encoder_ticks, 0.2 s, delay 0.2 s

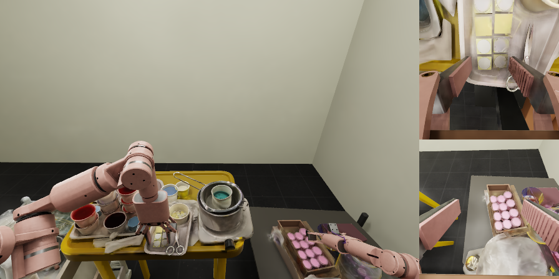R joints -103 85 115 -98 32 45 -15, 564 -439 -129, 72 3 -69, 1 -100 -4, 81. L joints -137 -96 141 -90 -39 112 -83, 436 157 26, 1 0 -100, 7 -100 0, 54. Torso joints 81. Base. Camera 53 -1 610, 87 0 -50, 0 -100 0
879,3011,3353,931,2410,2562,1882,81,489,957,3654,1026,1602,3321,1108,54,81,0,0,2048

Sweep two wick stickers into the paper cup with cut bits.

879,3011,3353,931,2410,2562,1882,81,486,954,3654,1029,1602,3320,1106,53,81,0,0,2048
